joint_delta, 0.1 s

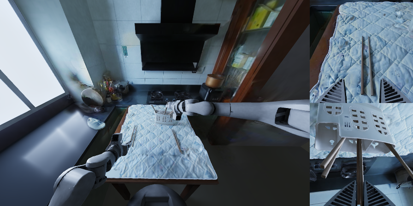R joints 27 -58 -99 -117 -76 1 45, 697 -97 248, 82 23 -53, -18 97 14, 10. L joints 86 11 -2 -149 -25 63 19, 435 232 102, 75 0 -67, 0 -100 0, 60. Base. Camera 53 23 699, 84 0 -55, 0 -100 0

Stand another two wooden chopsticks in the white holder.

R499503500503500500500518 L500500500500500500500502
